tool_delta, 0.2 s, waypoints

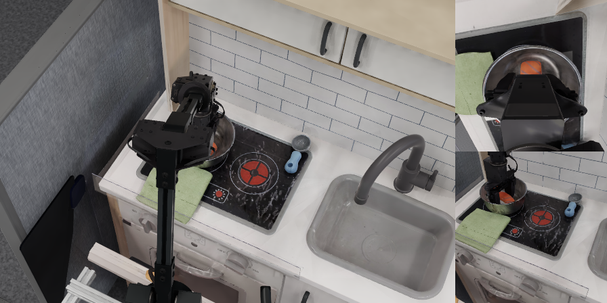R -33 1097 752, 0 100 0, 58 0 81, 47. Camera 1190, 1 83 55, 100 -2 0

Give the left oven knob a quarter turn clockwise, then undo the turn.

R501502490498500500508
